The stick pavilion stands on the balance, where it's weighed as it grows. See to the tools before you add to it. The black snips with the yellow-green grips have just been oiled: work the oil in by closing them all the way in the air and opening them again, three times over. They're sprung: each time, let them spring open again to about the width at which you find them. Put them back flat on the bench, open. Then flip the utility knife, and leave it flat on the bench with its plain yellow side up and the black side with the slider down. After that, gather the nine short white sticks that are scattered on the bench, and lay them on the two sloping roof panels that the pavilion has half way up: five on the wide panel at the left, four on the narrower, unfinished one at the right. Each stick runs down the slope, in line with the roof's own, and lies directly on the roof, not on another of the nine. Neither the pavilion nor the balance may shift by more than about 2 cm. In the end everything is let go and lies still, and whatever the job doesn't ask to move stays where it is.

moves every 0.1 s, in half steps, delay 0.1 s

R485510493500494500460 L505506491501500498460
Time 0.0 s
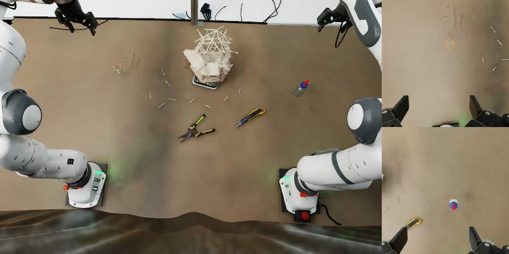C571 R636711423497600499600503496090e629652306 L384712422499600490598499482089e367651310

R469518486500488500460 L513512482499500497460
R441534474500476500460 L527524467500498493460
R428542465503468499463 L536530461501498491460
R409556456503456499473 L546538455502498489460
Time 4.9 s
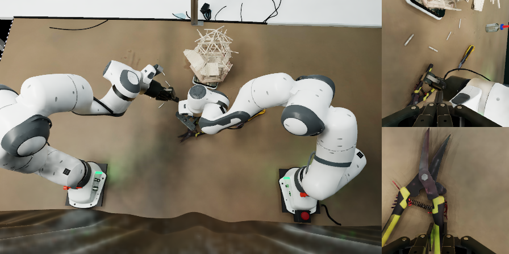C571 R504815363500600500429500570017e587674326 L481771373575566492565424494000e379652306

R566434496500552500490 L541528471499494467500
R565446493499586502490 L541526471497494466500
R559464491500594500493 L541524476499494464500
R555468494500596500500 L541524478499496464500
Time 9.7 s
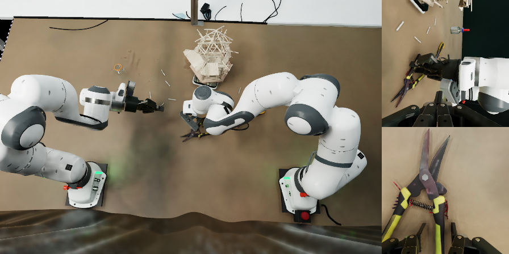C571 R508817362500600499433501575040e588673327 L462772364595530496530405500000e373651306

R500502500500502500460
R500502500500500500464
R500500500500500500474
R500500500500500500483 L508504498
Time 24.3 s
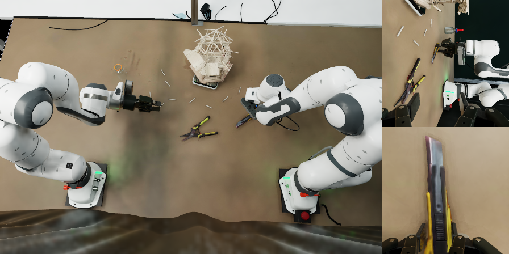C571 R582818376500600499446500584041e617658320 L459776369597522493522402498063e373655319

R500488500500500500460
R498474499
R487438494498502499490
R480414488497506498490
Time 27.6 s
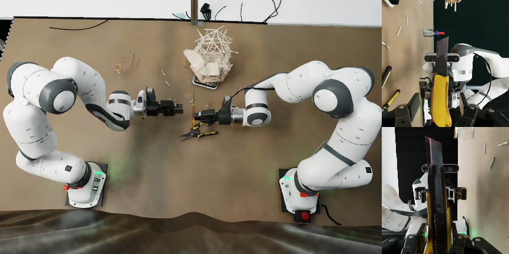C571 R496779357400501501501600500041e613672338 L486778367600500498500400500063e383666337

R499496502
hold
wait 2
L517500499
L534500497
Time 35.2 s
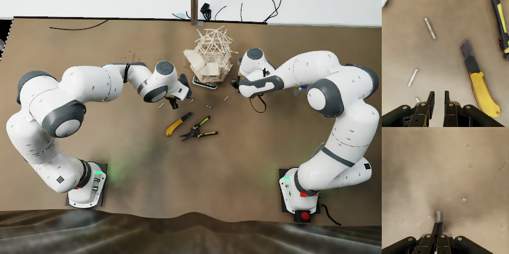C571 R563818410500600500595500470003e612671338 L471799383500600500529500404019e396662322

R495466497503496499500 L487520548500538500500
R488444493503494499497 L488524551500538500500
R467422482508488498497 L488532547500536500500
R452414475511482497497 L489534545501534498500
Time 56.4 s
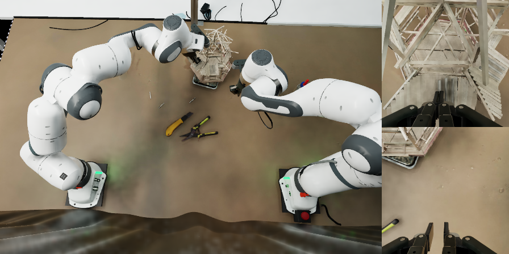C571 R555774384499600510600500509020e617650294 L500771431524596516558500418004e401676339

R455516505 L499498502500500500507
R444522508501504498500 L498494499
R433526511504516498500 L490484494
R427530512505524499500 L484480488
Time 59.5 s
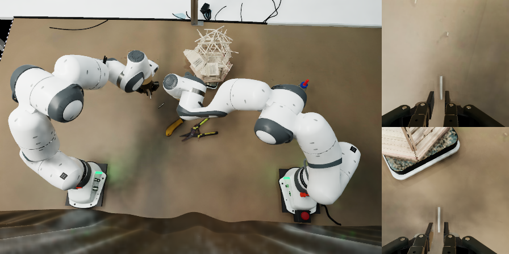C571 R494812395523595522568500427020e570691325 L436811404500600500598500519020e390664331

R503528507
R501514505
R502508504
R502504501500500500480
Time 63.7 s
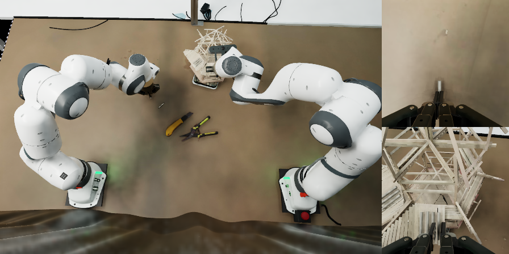C571 R527771419495586551600500510012e603658313 L436817404500600500598500519003e392668334

R511480451 L530424509508530502496
R520488433 L543418514511540502496
R543496414489500498500 L561414523513550501496
R559496412482500499500 L567412529514558499496
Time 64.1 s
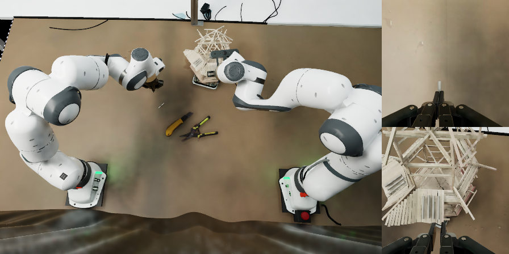C571 R529768408495587550600500510012e608654305 L445801407501600507600499492003e389662328

R579500417473500498500 L575416531515562498496
R587506422472500497500 L576422532515562495496
R594514431469500497540 L580428535514560492496
R596516439471500498540 L585430538512560491496
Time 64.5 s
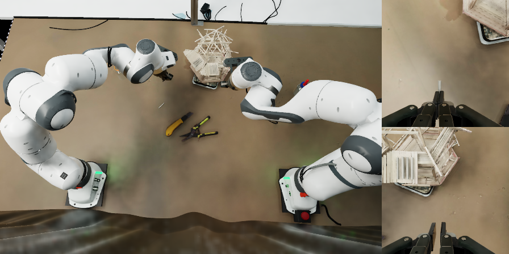C571 R546769391498594533600499509014e618650293 L462783414510598517585500448003e388660325

R601518447472500499540 L590436541508554491496
R600518451473498498540 L593442543505548491496
R584516462479498499540 L579460539503528495496
R568512473488500500540 L564474534501512498496
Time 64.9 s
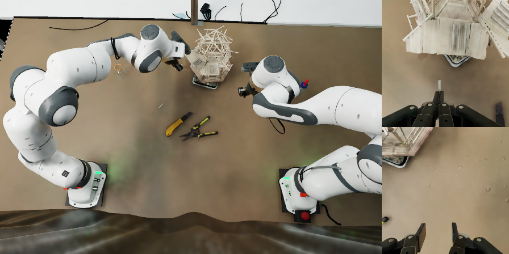C571 R566772381499599514600500510047e626649286 L480770422523596517560500420003e389663329

R543510484496500500538 L540488522
R530506485498500499529 L526494518
R510500495500500500520 L506498509
R505500499500500500511
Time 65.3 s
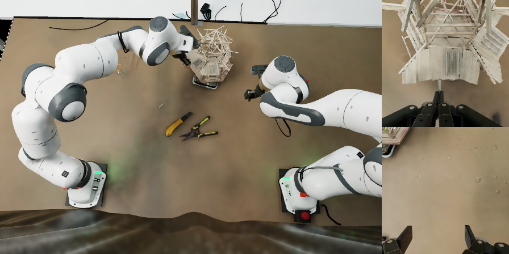C571 R574774378499600510600500509079e629649283 L488768427524596516557500418003e393667333

hold
hold
hold
hold
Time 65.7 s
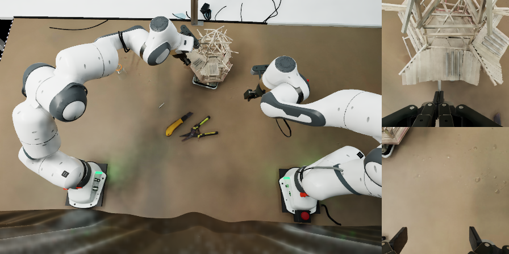C571 R575774377499600510600500509090e629649282 L489768427524596517557500418003e393668334

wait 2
L514500508
L528502519
L542510530
L545516534
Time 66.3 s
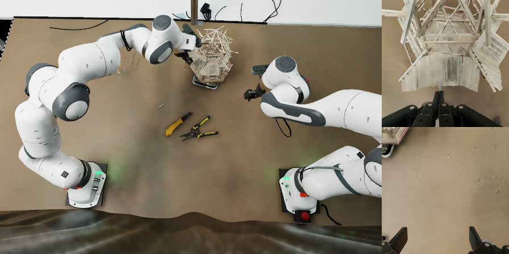C571 R575774377499600510600500509090e629649282 L492768429524596517557500418003e395670335

L534516525
L523514516
L509508508
L506504506
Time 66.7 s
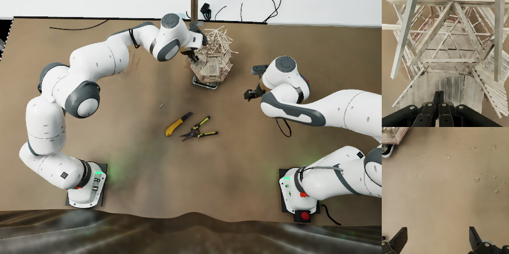C571 R575774377499600510600500509090e629649282 L498771433523596517557500418003e400676340

L502502504500498500514
L502502501500500500508
L500500500500500500507
L500496500
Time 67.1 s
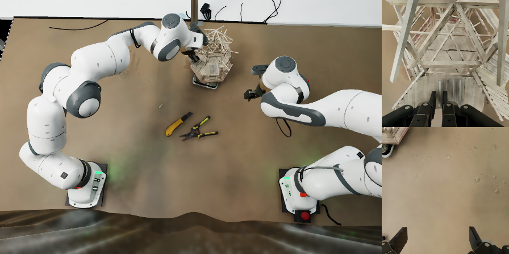C571 R575774377499600510600500509090e629649282 L498771434523596517558500418012e400676340

L490486494
L482480487
L459484468
L444494454
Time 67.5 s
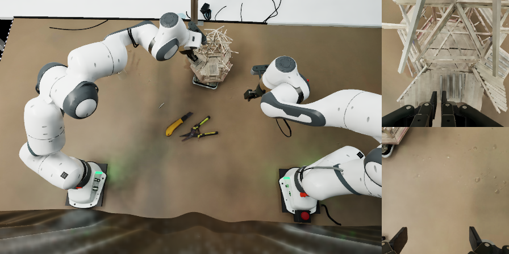C571 R575774377499600510600500509090e629649282 L497769433523596517558501418011e399674339

L425512438497498501508
L418522427495496504508
L420538421493492507506
L424546421490490508500
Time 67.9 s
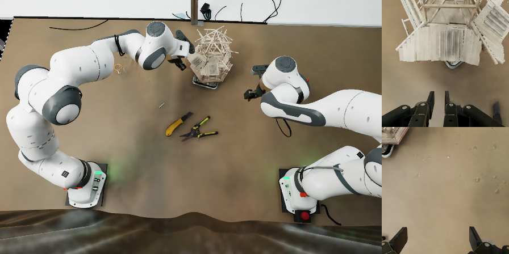C571 R575774377499600510600500509090e629649282 L480771419519597515560500420019e390663329

L428560426488490512500
L431564430490490513500
L437572431490490513500
L441576431491488511500
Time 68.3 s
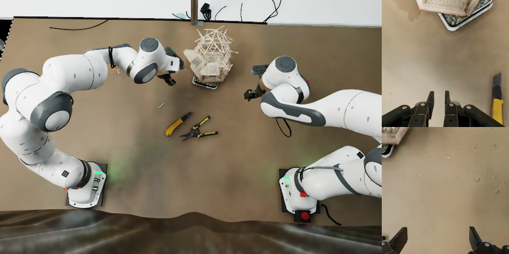C571 R575774377499600510600500509090e629649282 L466782405510599508565500424020e387659323

L448586440492490509500
L452592445492492509500
L469584462494494506500
L483570478496496502500
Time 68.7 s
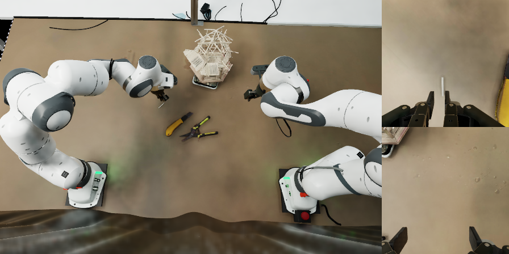C571 R575774377499600510600500509090e629649282 L453802390501600501571500430020e388660324

L494544491
L498530496
L501512503
L502504501
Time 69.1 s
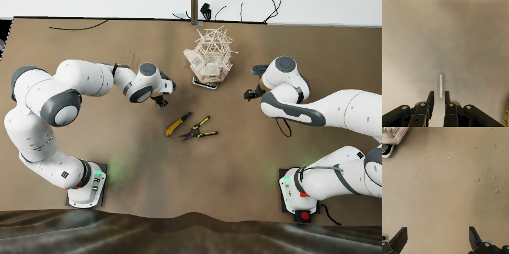C571 R575774377499600510600500509090e629649282 L451811388500600500572500431020e390663328

hold
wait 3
L502514501
L500528500
L502536501
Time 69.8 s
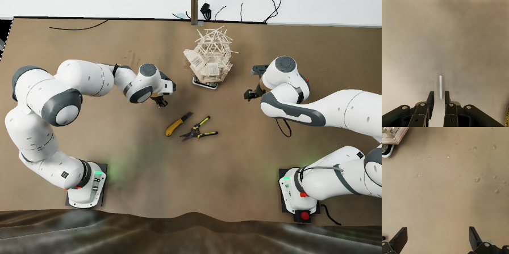C571 R575774377499600510600500509090e629649282 L451812388500600500572500431020e391663329

L503532502
L503516502
L502508501
L499504502500500500480
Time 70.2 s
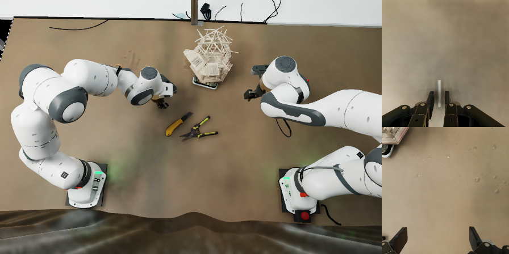C571 R575774377499600510600500509090e629649282 L452817388500600500572500431020e393666332

L499504502500500500480
L500504500500502500483
L502502501500502500493
L502494501
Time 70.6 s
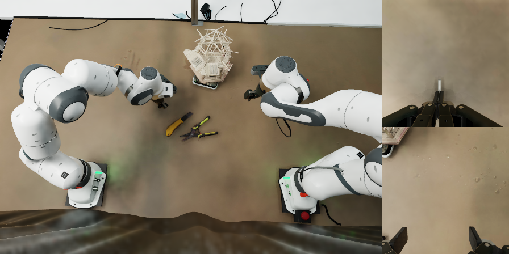C571 R575774377499600510600500509090e629649282 L451818388500600500572500430003e393666332

L502488501
L504466505501502498500
L507448507502502497496
L517428522505504496496
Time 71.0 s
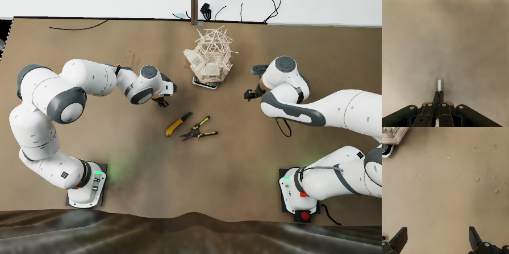C571 R575774377499600510600500509090e629649282 L452813389501600501571500430003e392665330

L525420532506506494496
L539416547508508491496
L544414555507510488496
L550418561508512486496
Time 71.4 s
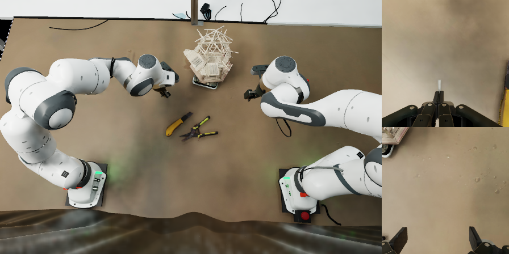C571 R575774377499600510600500509090e629649282 L459796398507599507568501426003e388660325

L551422562508512486496
L555428564508510486496
L558430566507510488496
L565438570506510490496
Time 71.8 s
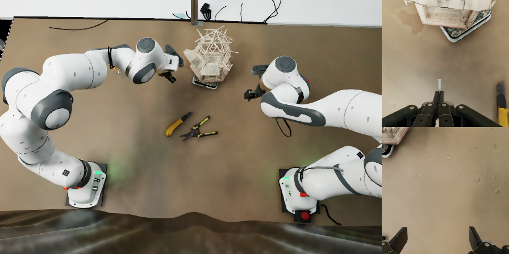C571 R575774377499600510600500509090e629649282 L470779412517597514562501421003e387660325

L568442572506510490496
L561460561501506494496
L551474550
L537490532
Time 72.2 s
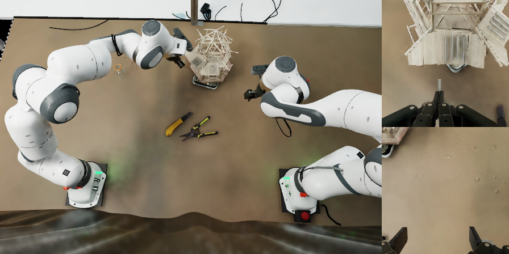C571 R575774377499600510600500509090e629649282 L481769424524596517558501419003e389664331

L525496520
L509500505
hold
hold
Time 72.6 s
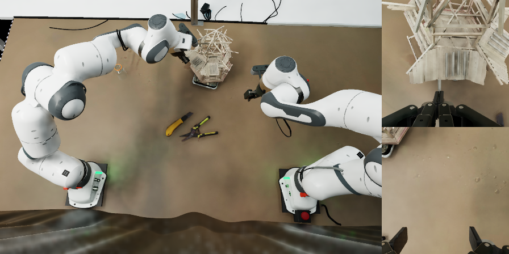C571 R575774377499600510600500509090e629649282 L487768429524596516558500418003e392668335

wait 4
L514502511
L529502522
L542508530
L544514532
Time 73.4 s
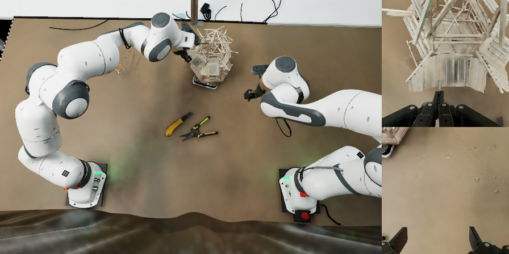C571 R575774377499600510600500509090e629649282 L491768431524596516558500418003e394671337

L532514524
L522514518
L507506507
L503502502
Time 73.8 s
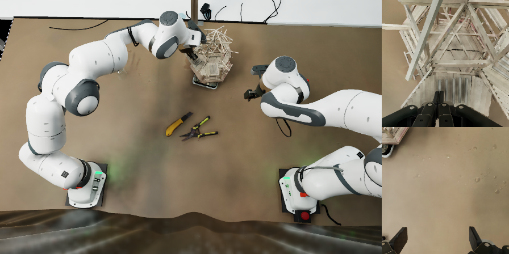C571 R575774377499600510600500509090e629649282 L497771436523596516558500418003e399677342

L500500500501500498514
L499502502501500498508
L498498499501500498507
L497494498
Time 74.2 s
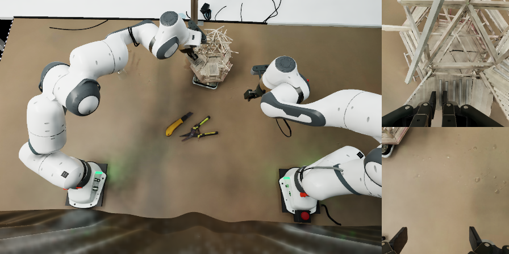C571 R575774377499600510600500509090e629649282 L497771436524596517558500418012e399677342

L489484491
L481478486
L458480470
L441486459497500501500
